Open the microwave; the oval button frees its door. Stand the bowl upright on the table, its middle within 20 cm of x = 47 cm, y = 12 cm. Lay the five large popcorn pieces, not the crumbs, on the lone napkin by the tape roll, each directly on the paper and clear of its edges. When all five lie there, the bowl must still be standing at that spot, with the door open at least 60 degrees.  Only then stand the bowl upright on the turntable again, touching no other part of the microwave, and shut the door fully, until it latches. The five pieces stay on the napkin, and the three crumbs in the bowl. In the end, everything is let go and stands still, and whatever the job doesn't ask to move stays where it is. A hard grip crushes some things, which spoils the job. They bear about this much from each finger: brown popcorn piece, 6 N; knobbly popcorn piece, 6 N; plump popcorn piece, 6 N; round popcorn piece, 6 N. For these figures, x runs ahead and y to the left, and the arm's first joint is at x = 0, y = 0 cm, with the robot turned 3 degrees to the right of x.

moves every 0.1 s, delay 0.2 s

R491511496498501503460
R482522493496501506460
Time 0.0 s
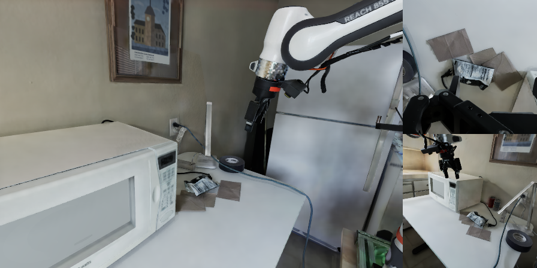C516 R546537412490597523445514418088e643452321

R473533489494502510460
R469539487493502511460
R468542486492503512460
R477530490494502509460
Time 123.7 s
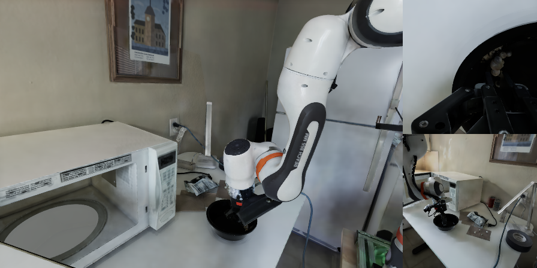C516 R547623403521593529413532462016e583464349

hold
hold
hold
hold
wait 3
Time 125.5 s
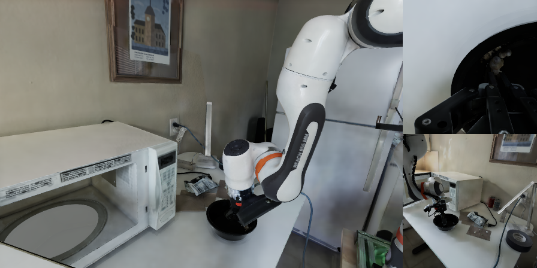C516 R547623403522593530413532462009e582465349

hold
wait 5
R500499499499500501510
R500498499499500501510
R499495498499500500508
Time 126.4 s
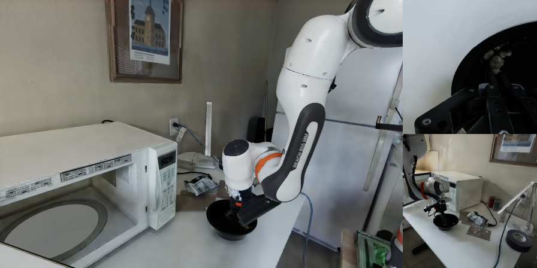C516 R547623403522593530414533462010e582464349

R499492496
R499492495498497499500
R500494494498495498500
R502497494497493497500
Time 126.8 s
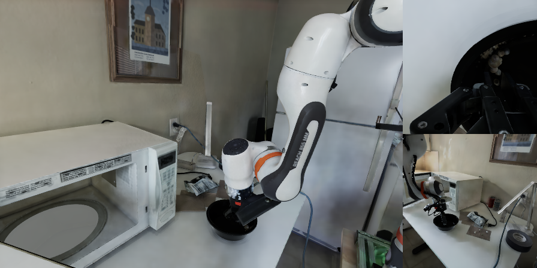C516 R546621402522593530414533462019e583464349

R504499493496492496500
R505500493496492496500
R505500493496492496500
R504500496496494497500
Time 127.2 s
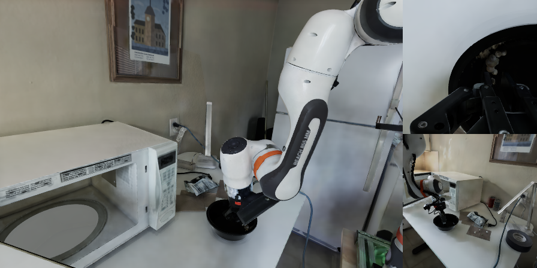C516 R546620400523593530417535456019e584463348

R504500497497496498500
R504500499498498499500
R504500500
R504500501
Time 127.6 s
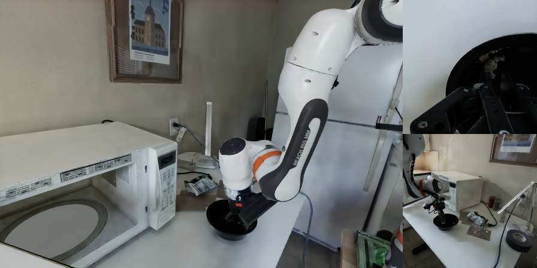C516 R546620399524592529420536452019e584463348

R503500501
R503500500
R502500499
R502500498
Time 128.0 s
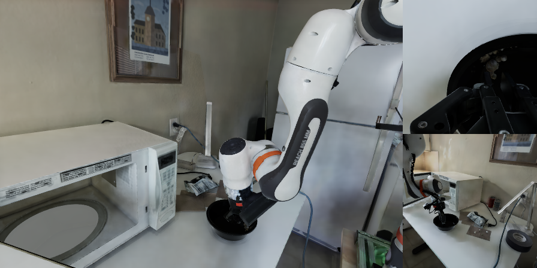C516 R546620400525592529421536451019e584463348

R501500498
hold
hold
hold
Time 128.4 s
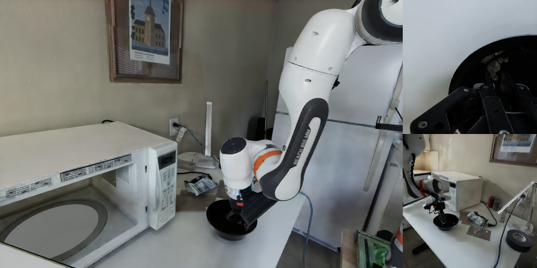C516 R547620399525593529421536451019e585463349

hold
R500503501498499501500
R501505502497498501500
R501506502497498502500
R501507502498498502500
R500508501
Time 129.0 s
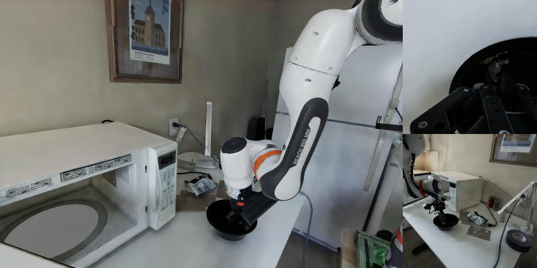C516 R547621399524593527421535449019e585463349

R499508501
R498507501
R498507502
R498507502
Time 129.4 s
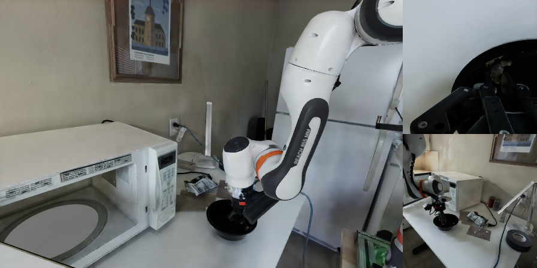C516 R548621399523594526421534448019e585463350

R498507502
R498507502
R498507502
R499507502
R499505502
R499503503
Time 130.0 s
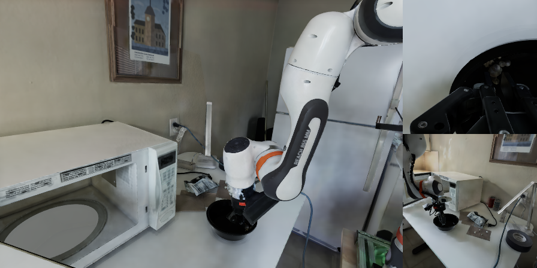C516 R548622399522594526421533448019e585463350

R498501503
R498499504
R498499503
R499499503
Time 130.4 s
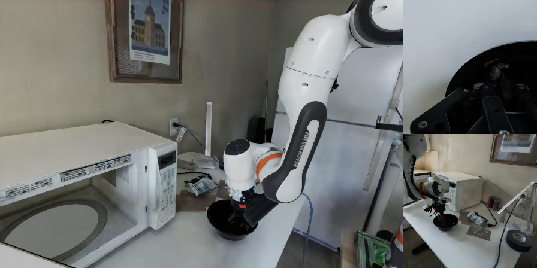C516 R548623399522594526421533448019e584464350

R500499502
hold
hold
hold
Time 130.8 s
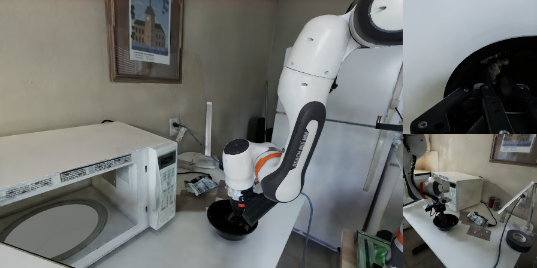C516 R547623400522594526421533448019e583464350

hold
hold
R501500499500501500495
R501500499500501500495
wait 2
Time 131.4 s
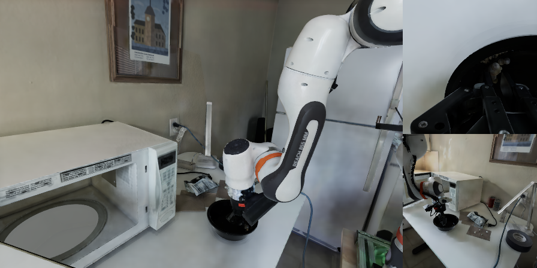C516 R547623400522594526422533448013e584464350

hold
hold
hold
hold
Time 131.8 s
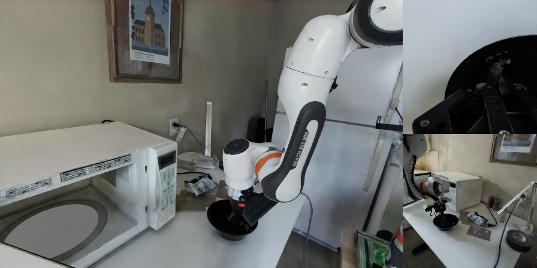C516 R547623400522594526421533448013e584464350

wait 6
R500500499500500500505
R500500499500500500505
hold
R500500499
hold
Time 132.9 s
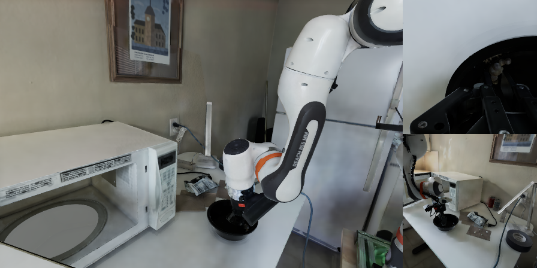C516 R548623400522594526421533448019e583464350

R500500499
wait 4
R499500499500500500495
R499500499500500500495
hold
hold
hold
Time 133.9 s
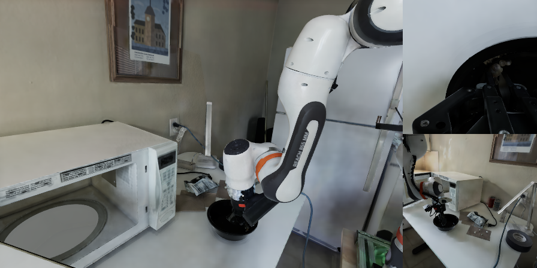C516 R548623400523594526421533448013e584464350

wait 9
R499496499
R498492498
R497488497
R496483496
R497485497
R498488498
R500492498
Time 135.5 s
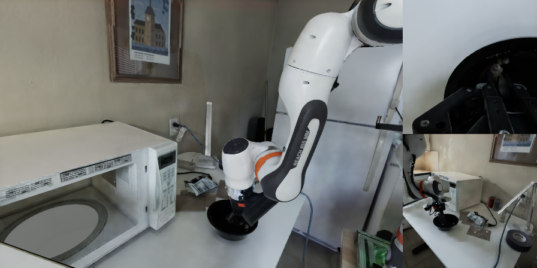C516 R547621399523594527421534448013e585463350

R502494498
R502495498
R502496498
R501497498
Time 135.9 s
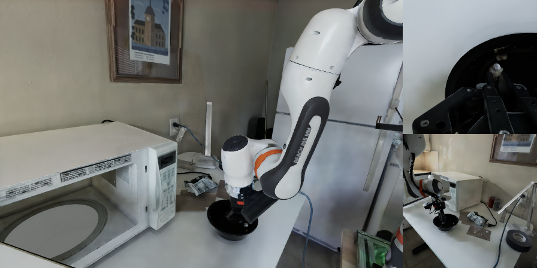C516 R546620399523594527421534449013e586462349

R501498499
hold
hold
hold
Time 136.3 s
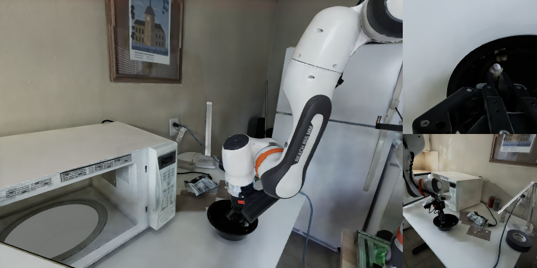C516 R547619398523594526421533449014e587461349

hold
hold
R496490498
R493480496
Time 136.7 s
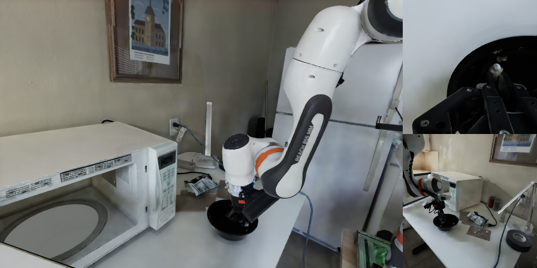C516 R547619398523594526421533448014e588461349

R487464494
R482452494
R482459511499498502500
R485471529499497503500
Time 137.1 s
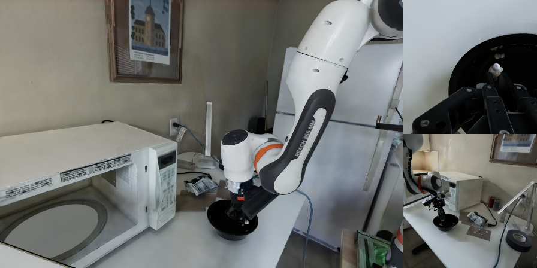C516 R545612397524594526421534448014e592459348

R490484541499497502500
R494495551499497502500
R494501555499497501500
R491505556499497502500
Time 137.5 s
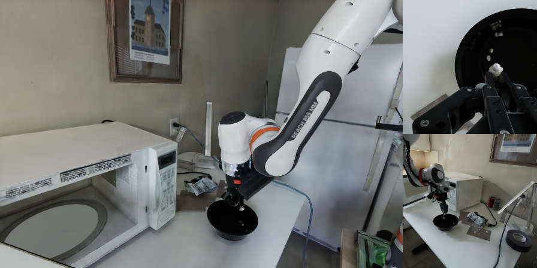C516 R541603404520595524422530445014e598456348

R488509558500497502500
R486513559500497503500
R486514559500496503500
R486517560500496503500
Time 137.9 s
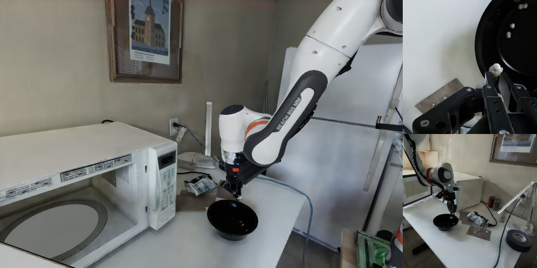C516 R541602417518596522423528442014e596458352

R486519559500496503500
R486520558500496503500
R485522558500496503500
R485524558500496503500
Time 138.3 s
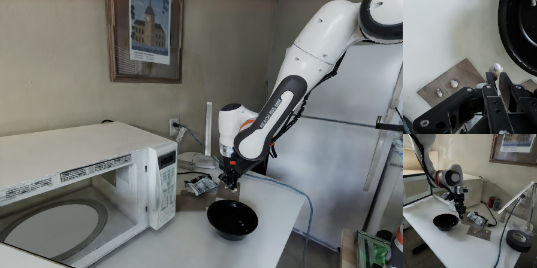C516 R539604432514597521424524439014e591462358

R485525557500496502500
R486533553500496502500
R487541549500497502500
R488547537500498502500
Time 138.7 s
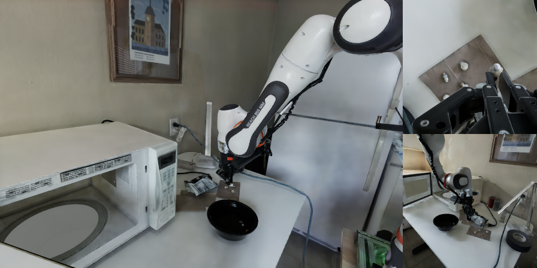C516 R537607446512597520426522436014e587468365

R489550526
R490542517
R491533512
R492522510
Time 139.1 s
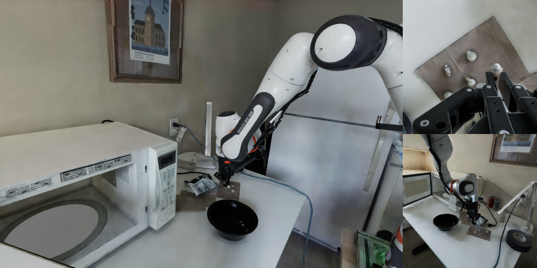C516 R536617453511598519427521435014e582474371

R493515510
R494512510502500502507
R495511509502500502507
R496512508501500502506
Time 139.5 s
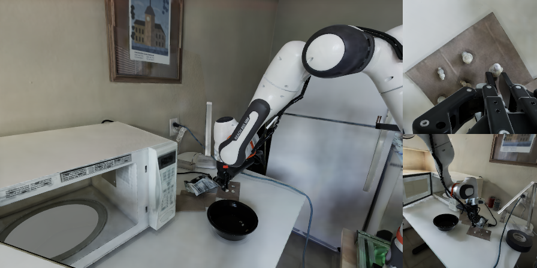C516 R535620453511598519427521435015e580477373

R496512508
R497511507
R498509505
R498505503
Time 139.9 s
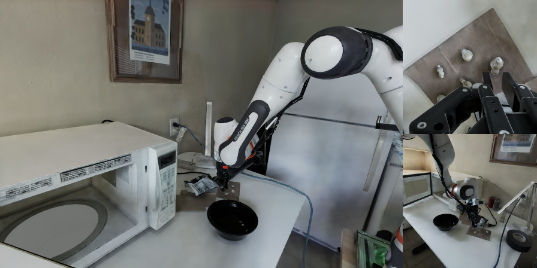C516 R534621454510598520427520435021e580479374

R498501501
R499498500
R500497499
R501486498
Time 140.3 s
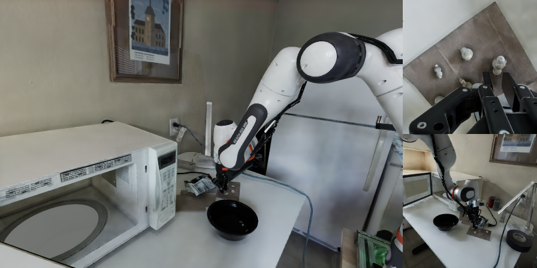C516 R534623456509598520427520435021e579480375

R502475498
R504457494498500501515
R508441489496499502515
R516446476490497506513
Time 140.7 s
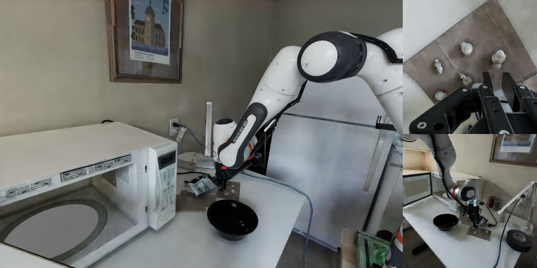C516 R532620457508597521427520435022e581478375

R525457463484496510500
R532473454480495513500
R535483451479494514500
R535488450479494515500
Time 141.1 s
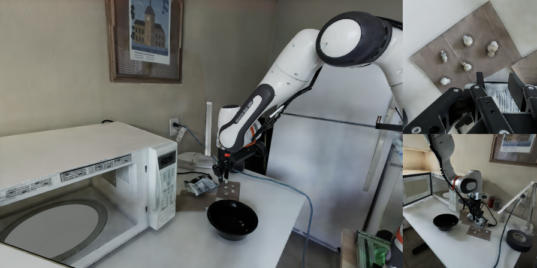C516 R534607452499600509427505432036e590470373

R532490449479494515500
R529489449479494515500
R528488450480493515500
R527487451480493516500
